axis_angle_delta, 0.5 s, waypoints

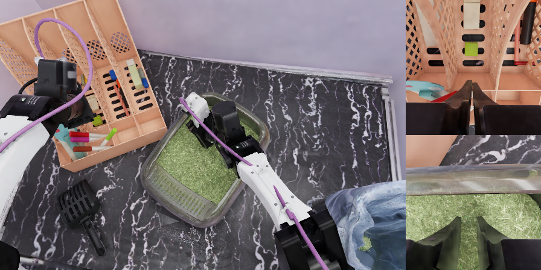R 501 66 27, 41 70 -59, 86 -50 -1, 22. L 460 360 121, 44 27 -85, 52 -86 0, 0. Camera 229 2 775, 33 5 -94, 15 -99 0

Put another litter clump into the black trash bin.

right position: -1.5 -1.7 12.6; rotation: -0.39 0.67 -0.63 4.2; gripper: 0.0
left position: 0.0 0.0 0.0; rotation: -0.21 0.59 -0.78 0.1
